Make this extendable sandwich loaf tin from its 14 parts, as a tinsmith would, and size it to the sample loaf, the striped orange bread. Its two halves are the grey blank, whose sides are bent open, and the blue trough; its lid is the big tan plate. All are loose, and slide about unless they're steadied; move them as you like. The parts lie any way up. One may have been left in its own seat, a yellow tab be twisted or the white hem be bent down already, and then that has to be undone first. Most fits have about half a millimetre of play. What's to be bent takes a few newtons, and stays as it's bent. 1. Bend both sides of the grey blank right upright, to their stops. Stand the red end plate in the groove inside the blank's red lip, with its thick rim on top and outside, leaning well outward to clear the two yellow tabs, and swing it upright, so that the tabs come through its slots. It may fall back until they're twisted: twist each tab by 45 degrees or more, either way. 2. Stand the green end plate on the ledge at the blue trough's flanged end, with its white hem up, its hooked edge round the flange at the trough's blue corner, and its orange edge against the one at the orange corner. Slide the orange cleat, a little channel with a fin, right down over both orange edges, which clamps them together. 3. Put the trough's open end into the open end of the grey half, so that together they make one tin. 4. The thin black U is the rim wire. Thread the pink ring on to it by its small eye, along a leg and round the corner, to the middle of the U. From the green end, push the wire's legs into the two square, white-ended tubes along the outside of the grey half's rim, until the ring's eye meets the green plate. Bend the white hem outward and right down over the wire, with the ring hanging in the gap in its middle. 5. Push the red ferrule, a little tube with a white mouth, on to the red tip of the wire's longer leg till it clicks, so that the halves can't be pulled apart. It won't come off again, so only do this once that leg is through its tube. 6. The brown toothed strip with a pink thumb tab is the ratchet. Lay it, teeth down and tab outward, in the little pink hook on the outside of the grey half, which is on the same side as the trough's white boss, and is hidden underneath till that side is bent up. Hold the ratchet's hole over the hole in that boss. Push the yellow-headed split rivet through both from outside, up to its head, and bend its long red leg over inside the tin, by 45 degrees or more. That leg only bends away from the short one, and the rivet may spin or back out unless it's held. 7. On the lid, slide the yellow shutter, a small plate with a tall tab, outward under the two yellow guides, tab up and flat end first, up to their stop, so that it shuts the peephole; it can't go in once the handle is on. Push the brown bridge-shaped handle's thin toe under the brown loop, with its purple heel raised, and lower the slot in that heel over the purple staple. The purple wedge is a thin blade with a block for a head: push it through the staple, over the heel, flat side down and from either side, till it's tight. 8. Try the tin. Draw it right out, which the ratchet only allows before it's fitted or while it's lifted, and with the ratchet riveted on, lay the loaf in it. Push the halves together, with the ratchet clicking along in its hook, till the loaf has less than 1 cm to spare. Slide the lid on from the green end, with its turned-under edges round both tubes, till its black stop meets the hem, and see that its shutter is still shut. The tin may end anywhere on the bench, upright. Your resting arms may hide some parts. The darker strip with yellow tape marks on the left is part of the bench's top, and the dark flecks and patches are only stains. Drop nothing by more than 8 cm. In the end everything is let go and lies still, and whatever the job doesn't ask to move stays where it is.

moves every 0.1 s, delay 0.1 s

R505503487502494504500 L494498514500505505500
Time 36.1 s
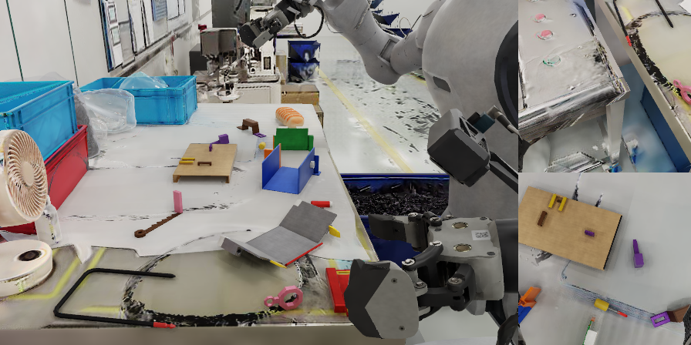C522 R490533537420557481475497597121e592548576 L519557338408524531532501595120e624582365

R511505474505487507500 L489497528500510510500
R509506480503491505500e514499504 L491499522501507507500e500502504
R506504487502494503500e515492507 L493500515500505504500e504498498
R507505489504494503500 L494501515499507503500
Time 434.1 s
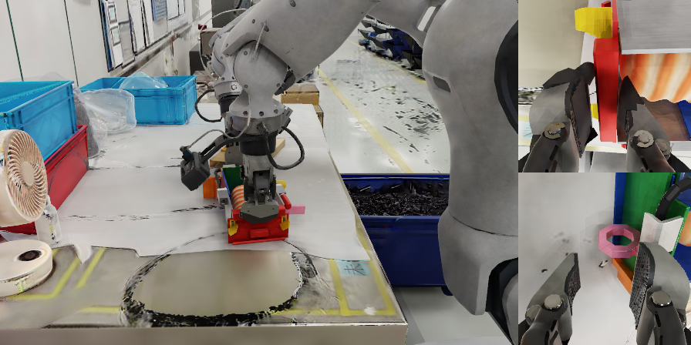C522 R489589473512587451518450415038e544498537 L499589417501600502480499598014e550480374

R503498491
R503498491
R504497490
R504497488
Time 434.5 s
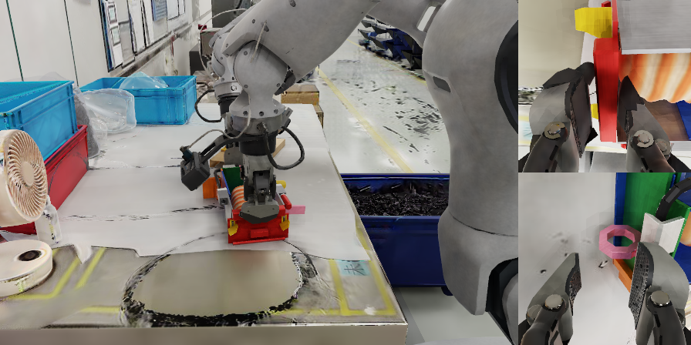C522 R489590473512587452518451415036e543498536 L499589417501600501480499598014e550480374

R505496486
R504497489
R502499493
R502499492
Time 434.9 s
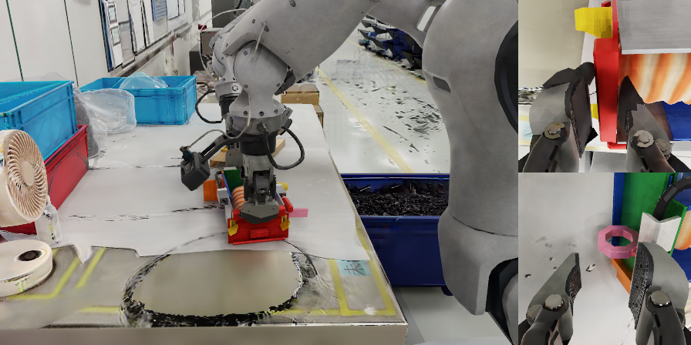C522 R490589470512587452518450415036e543497535 L499589417501600501480499598014e550480374

R503498490
R503498492
R503498493
R502499492
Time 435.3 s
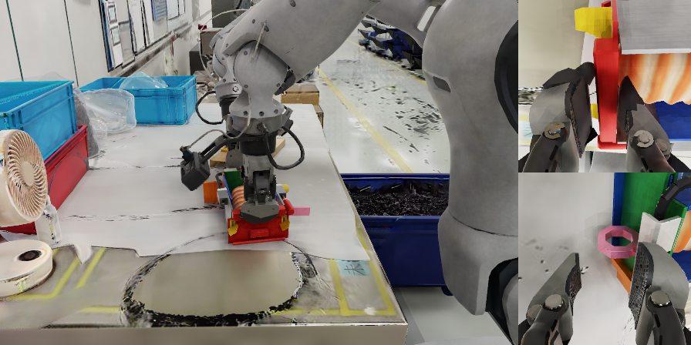C522 R491589468512587451518450415036e543497535 L499589417501600501480499598014e550480374

R502498491
R502498492
R502499493
R502499492
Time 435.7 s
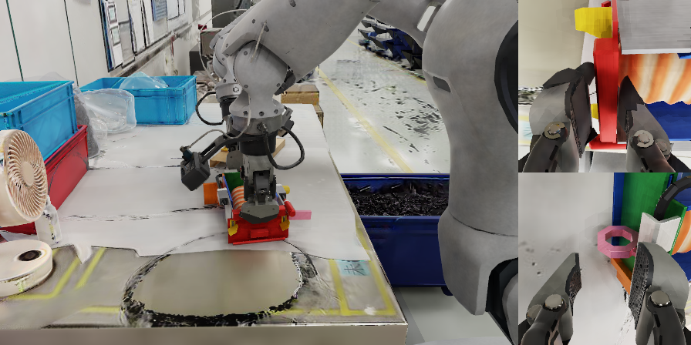C522 R491589466512587451518450415036e542497534 L499589417501600501480499598014e550480374

R503499491
R503498492
R502499494
R501499496
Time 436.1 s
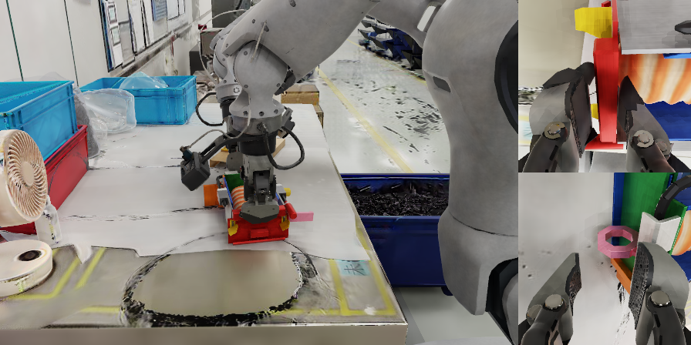C522 R491589464512587451518450415036e542497533 L499589417501600501480499598014e550480374

R501499497
R501498498
R501498498
R501499498
hold
